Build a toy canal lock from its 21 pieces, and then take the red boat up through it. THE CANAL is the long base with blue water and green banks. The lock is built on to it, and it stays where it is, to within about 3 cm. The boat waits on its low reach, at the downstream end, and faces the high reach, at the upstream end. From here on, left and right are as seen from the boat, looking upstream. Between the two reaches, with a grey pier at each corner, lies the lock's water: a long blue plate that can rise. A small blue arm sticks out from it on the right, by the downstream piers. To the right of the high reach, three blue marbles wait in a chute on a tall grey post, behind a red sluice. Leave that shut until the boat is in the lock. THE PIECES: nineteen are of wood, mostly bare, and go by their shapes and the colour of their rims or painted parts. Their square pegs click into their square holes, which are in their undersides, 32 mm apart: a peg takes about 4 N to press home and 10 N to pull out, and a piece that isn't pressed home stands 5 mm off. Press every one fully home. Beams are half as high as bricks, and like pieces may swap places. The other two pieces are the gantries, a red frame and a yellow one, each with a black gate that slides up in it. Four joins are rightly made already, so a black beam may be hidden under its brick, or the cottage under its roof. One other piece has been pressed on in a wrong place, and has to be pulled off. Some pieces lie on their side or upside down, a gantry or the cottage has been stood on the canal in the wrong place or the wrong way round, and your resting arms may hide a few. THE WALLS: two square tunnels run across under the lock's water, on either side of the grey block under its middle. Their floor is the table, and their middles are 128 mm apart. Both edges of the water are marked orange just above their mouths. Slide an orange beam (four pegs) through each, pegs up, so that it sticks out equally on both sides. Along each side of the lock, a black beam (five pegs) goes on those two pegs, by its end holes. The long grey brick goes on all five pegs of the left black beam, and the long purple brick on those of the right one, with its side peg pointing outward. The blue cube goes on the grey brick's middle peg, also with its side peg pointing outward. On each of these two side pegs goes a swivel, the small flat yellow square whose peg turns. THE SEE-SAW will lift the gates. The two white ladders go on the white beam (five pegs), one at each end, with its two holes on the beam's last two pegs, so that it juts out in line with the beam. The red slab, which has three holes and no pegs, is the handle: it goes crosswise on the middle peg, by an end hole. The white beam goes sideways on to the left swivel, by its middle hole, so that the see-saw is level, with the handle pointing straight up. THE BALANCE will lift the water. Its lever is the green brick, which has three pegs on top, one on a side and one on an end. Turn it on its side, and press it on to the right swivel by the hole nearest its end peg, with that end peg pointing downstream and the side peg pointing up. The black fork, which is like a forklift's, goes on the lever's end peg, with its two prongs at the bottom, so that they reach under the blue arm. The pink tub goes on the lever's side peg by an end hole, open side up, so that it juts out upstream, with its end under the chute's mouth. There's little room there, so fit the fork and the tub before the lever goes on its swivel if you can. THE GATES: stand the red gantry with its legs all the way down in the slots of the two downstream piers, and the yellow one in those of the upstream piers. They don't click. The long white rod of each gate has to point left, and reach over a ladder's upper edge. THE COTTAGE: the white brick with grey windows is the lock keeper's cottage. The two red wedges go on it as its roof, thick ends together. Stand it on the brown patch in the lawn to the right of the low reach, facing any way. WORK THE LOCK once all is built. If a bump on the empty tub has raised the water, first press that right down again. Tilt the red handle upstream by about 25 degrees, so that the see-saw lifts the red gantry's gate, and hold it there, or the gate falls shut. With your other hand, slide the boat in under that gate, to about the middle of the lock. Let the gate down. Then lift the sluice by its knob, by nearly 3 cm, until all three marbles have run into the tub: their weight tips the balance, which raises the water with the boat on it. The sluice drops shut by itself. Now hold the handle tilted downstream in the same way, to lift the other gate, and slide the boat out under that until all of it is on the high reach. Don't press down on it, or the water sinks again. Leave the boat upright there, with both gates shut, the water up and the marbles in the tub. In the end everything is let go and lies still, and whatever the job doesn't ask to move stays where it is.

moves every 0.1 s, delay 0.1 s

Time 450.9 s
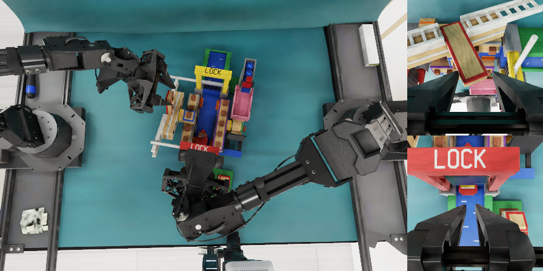C577 R501664267507584554598505480002 L481664315551585490518501598043

R512449527489503506500
R509465543491503504500
R504495555490500501500
R502516558487497499500
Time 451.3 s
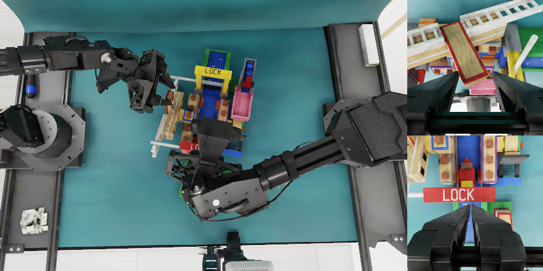C577 R504653280503590543598506479000 L481664315551585490518501598043

R504534550478494503500
R508543543471492507500
R507536519468496514500
R505526498468501519500
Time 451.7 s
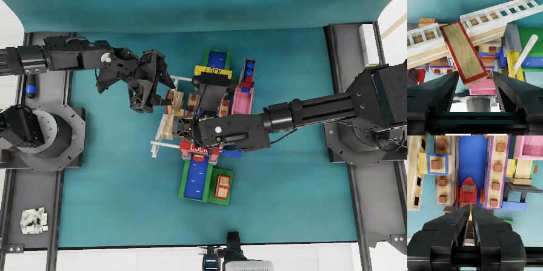C577 R505666293495599516599507485000 L481664315551585490518501598043

R500523484478503515500
R496526481488503509500
R496527488495502503500
R496526493497501501500
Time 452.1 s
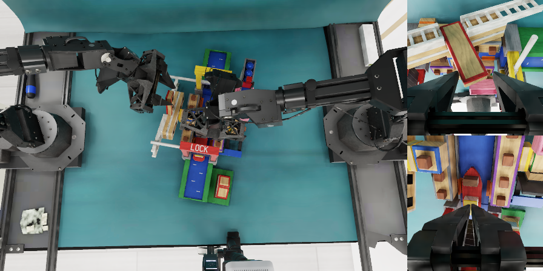C577 R504672288481598498596519481000 L481664315551585490518501598043

R500522496
R501514498
R503509498
R503508499
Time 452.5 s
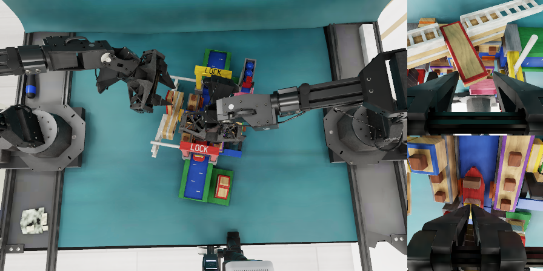C577 R503676288480598497596519481000 L481664315551585490518501598043

R503507499
R502507499
R502505499
R502504500
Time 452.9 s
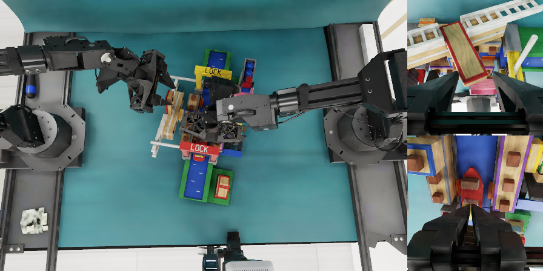C577 R503677287481598497596518480000 L481664315551585490518501598043

R501502500
hold
hold
hold
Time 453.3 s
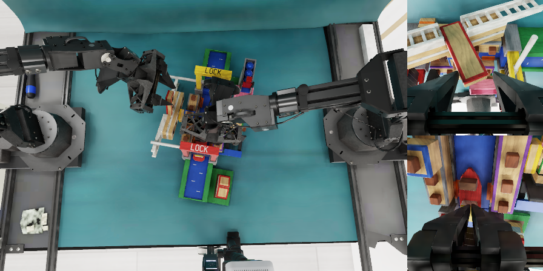C577 R504678287482598496596517480000 L481664315551585490518501598043

hold
R497505499
R494510497
R493513496
R493514496
R493512497
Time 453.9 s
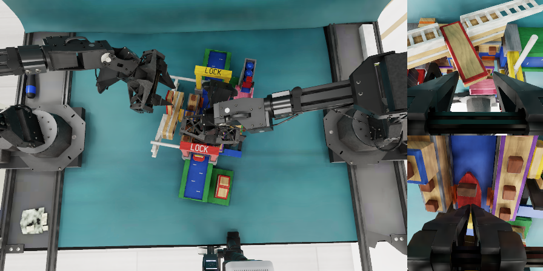C577 R503684287482598496597517480000 L481664315551585490518501598043

R494510497
R496505498
R497501498
R498498498
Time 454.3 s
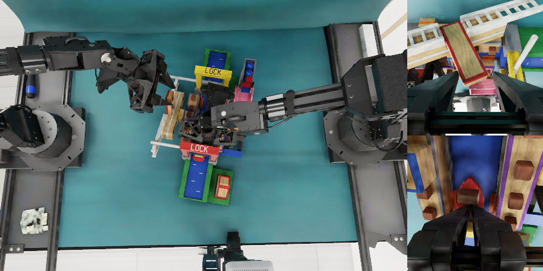C577 R502686287482598497597517480000 L481664315551585490518501598043

R498498498
R498497498
R498498498
R498498499
R499498499
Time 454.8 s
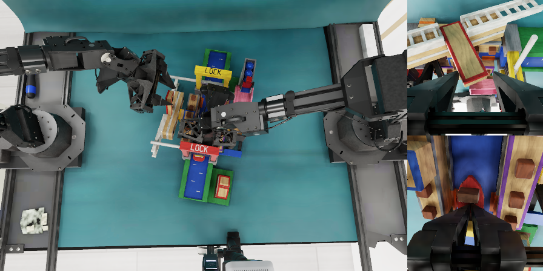C577 R502686286482598496597517481000 L481664315551585490518501598043

hold
hold
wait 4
R501499506502500500500
R502499513
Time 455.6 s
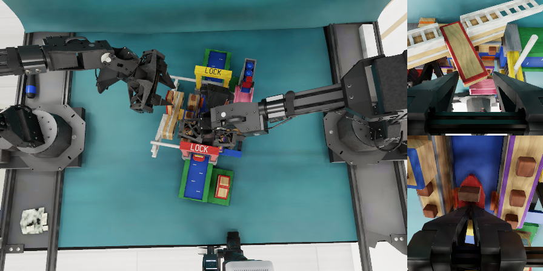C577 R501686287482598497597517481000 L481664315551585490518501598043

R504499519508501499500
R505499523514503498500
R507499526516503497500
R507498525515502497500
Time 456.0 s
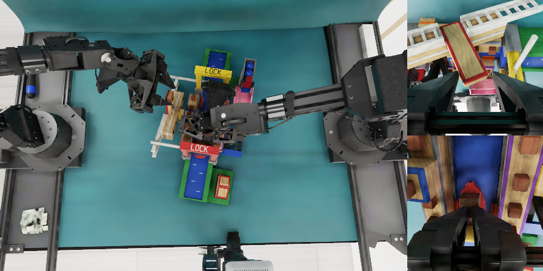C577 R503686293484598510596518480000 L481664315551585490518501598043

R506498523515501497500
R506498524516502497500
R506499523512501498500
R505501522507500498500
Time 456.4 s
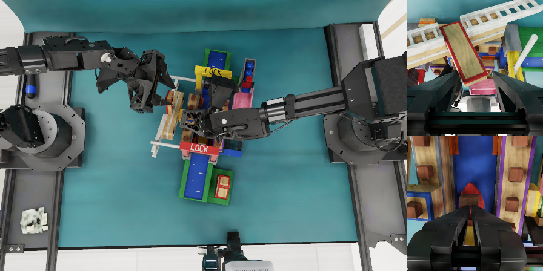C577 R504685300487596526596519480000 L481664315551585490518501598043

R505503521504500499500
R507504520
R506503516
R506502510
